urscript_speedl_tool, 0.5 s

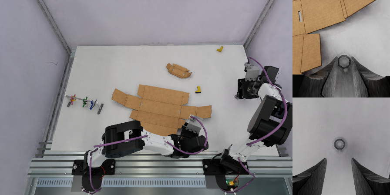R 468 887 519, -5 81 58, 100 0 9, 42. L 183 928 334, 37 49 79, 91 0 -42, 23. Camera 946, -3 87 50, 100 4 0

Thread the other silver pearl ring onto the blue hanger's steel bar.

speedl(in_tool([0.000, 0.000, 0.000, 0.00, 0.00, 0.00]), a=5) # right
rq_move(131) # right
speedl(in_tool([0.041, -0.003, -0.026, 0.00, 0.01, 0.01]), a=5) # left
rq_move(255) # left
